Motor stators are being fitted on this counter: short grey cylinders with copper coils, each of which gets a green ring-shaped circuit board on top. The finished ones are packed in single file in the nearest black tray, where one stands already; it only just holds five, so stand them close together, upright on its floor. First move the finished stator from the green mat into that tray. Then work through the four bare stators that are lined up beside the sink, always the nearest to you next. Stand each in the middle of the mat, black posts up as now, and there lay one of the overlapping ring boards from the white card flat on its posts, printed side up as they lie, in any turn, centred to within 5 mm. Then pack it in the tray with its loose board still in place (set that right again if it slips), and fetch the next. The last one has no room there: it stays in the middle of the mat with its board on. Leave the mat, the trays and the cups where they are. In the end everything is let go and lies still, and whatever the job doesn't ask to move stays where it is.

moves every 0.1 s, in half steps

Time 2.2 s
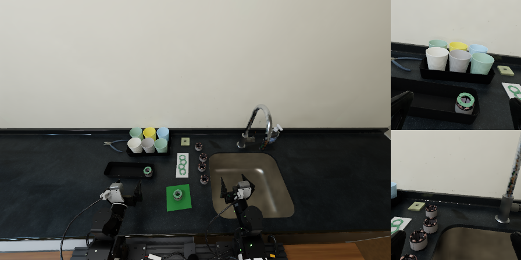C549 R545668324482500598598494518096 L432673321504509600600494496096

L512482493498502501500
L527462487497504502500
L539456487489506504500
L538446490487502505500
L535474496475500505494
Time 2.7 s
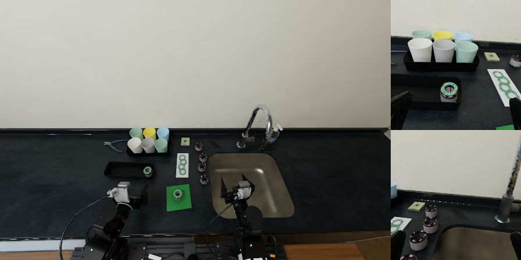C549 R545668324482500598598494518096 L441673318514522597599497486095

L534490499471498505494
L535492501471496505495
L539490503470496504500
L542488506470496504500
L545488506471498503500
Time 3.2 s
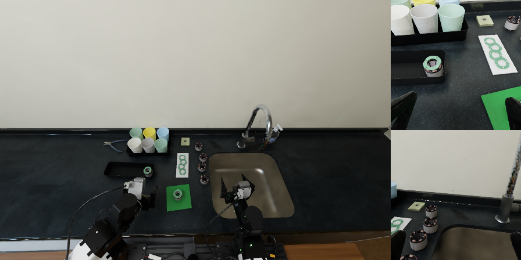C549 R545668324482500598598494518096 L452679317516550585598502480089

L559490503469504499495
L569494500466508497495
L572494500466508497495
L573494499466508497500
L573494499467508496500
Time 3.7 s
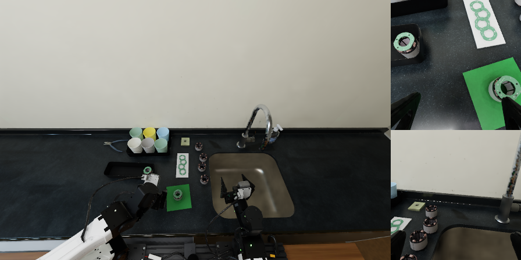C549 R545668324482500598598494518096 L463684315516574566596502473082

L575494498467510496500
L575494498466510497500
L577496497465510499500
L580496498467510498494
L580496498466510497494
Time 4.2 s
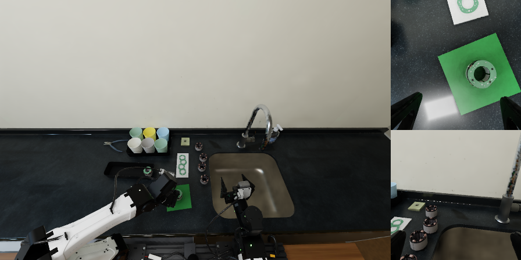C549 R545668324482500598598494518096 L475688313514590541594501466077

L579500496464510498495
L580500498465512499500
L574502497468510497500
L565504497473508497500
L541508499482506501500
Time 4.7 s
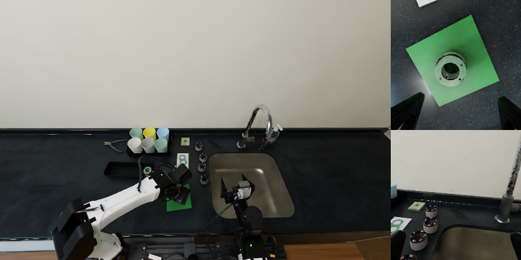C549 R545668324482500598598494518096 L486692312511598518592497461074

L525512504492502502500
L512512505
L508506507501500502500
L505508504499500503500
L505514504500500504500
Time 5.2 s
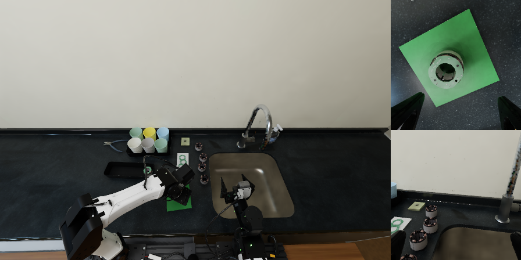C549 R545668324482500598598494518096 L487695312509598515592497461074

L502516503499500505500
L500518504500500507500
L500518504501500506500
L500514504
L500510504
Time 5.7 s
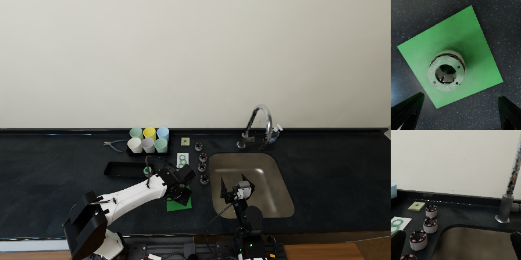C549 R545668324482500598598494518096 L486697312507599514592499461074

L500508504
L502508503
L502508503
L501506502
hold
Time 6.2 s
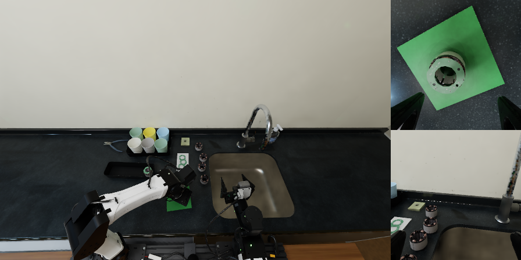C549 R545668324482500598598494518096 L487697312506599514592500461074

hold
hold
hold
hold
L494506510495496496500
L490512519492496493500
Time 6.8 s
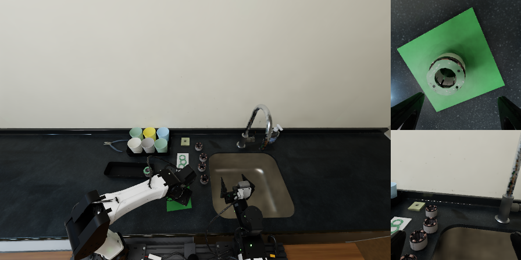C549 R545668324482500598598494518096 L487698313506599515592500461074

L488522523492496493500
L484530525495500496500
L490538515496504498500
L492542507495506499500
L496540500497508502500
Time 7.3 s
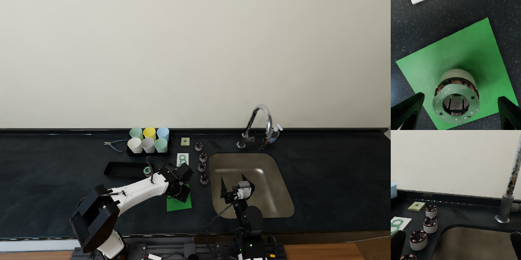C549 R545668324482500598598494518096 L485705317507599514593499464074

L496534498500508504500
L496524498502508503500
L496518500
L498512501501504502488
L498508501501504502488
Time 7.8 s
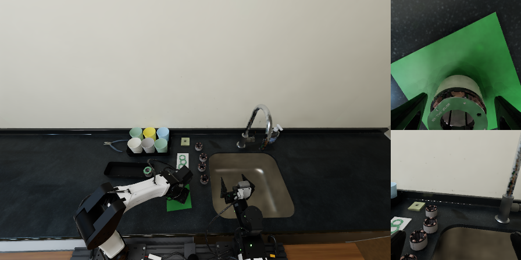C549 R545668324482500598598494518096 L484710317506599515593500463065

L503490505503504498460
L509474508506504494462
L509474508506504494480
L509476508506504494480
L509474508506504494480
L509476508506504494490
L510464510508504493490
L511450512510504490490
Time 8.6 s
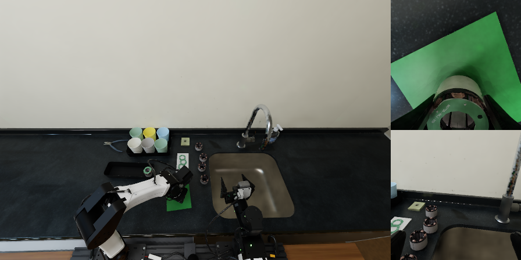C549 R545668324482500598598494518096 L484710317506599515593500463046

L512424516510508485490
L513404518506512483490
L504390528508522482490
L496384537512532481490
L490392535513534483490
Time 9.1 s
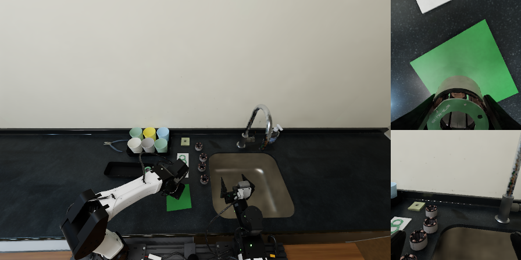C549 R545668324482500598598494518096 L482699318511598515590497457046

R493484500501496497500 L475414540514542488490
R486470499502492496500 L459432544513546490490
R486462499504490495500 L461446541510542494490
R468462505499482491500 L458452543512546493490
R451470512493472488500 L455456546514550492490
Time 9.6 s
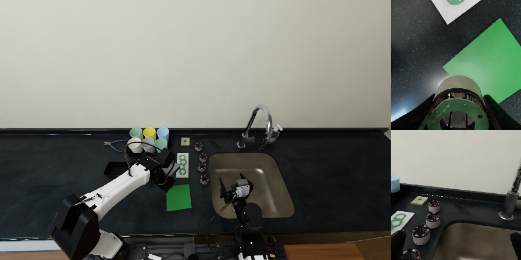C549 R544670325480505598598494521096 L472691324513598514579498439046

R454474512493474488500 L459458542513544490490
R452482516490472487492 L458460543514546492490
R450486522489470485492 L455460546514550492490
R455484521491474489500 L460464543512544493490
R456488523490472487500 L457470545511548496490
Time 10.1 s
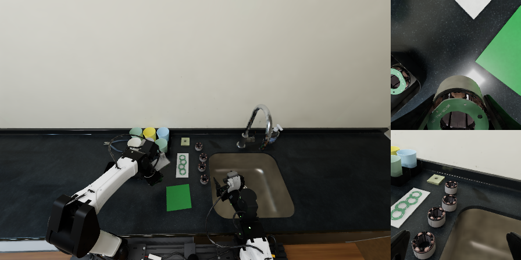C549 R536676329466527590592491538089 L458689332516598514563501422046

R450486526489470485500 L451478547509550495490
R457482525493474488500 L458480543509544495490
R452488525490472487493 L452478546511546496490
R451496528486472487493 L451476547510550494490
R456486528491474489500 L456476544510544494490
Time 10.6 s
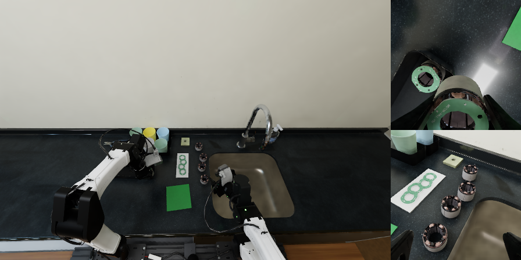C549 R529683334456546577584491553083 L445689339517598511543502410046

R456492528490474490500 L451478547511546496490
R451494528487470489500 L448478546509550495490
R454488529490474490500 L454478545510542494490
R454488529492472491494 L449480548511544496490
R453490531492472491494 L448478546510548497490
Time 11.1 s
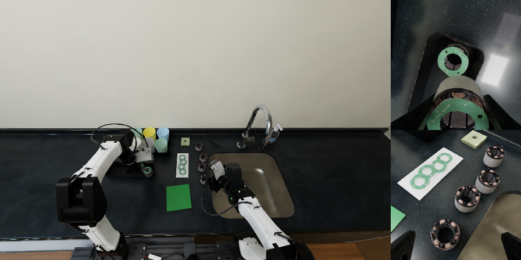C549 R523689338451562561576495565078 L433689345517598506521503402046

R459488528493476492500 L452478546510542494490
R463490524494478494500 L457484538510538494490
R466488522496480498500 L463488533508534493490
R470484520502484499500 L478486526508526493490
R482490513503490501500 L494498517504518495490
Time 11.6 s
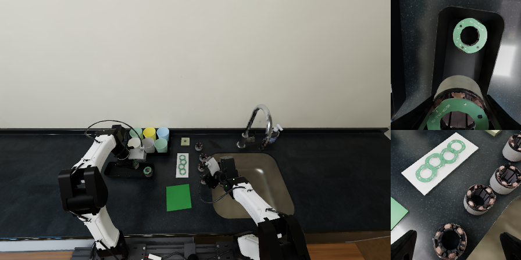C549 R519694340450570550569498572077 L424690350517599504502503400046

R489492509503494501500 L506506510501514495490
R496498509501496502500 L507510508498510497490
R496496509 L504510507498508497490
R495496507502498503500 L504508507
R494498506502498503500 L506506506501504497490
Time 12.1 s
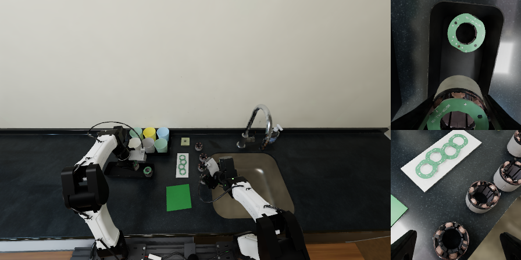C549 R519696340450572548568499573077 L423693350516599500499501400046

R498502504499498503500 L508510502498504497490
R498508501 L509516499496504498490
R499510498497498502500 L509520499495504496490
R499506498 L509514499497504495490
L509508499497504495490
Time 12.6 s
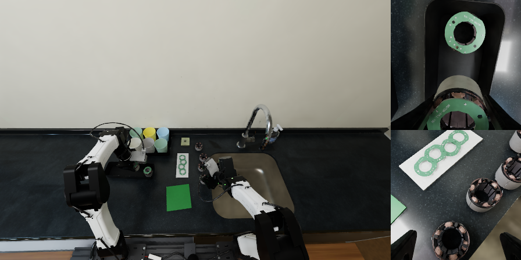C549 R519697340450573547569500573077 L424695350515599498498498400046

L509504499
L507502500
L507502500500502496490
L507502500500502496490
L507502500
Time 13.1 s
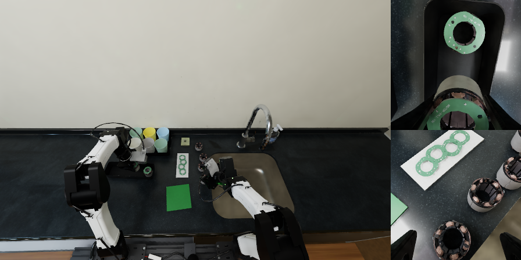C549 R519697340449572546568501573077 L424696350515599498497498400046

L507500500
L507500500
L506498503
L504498502
hold
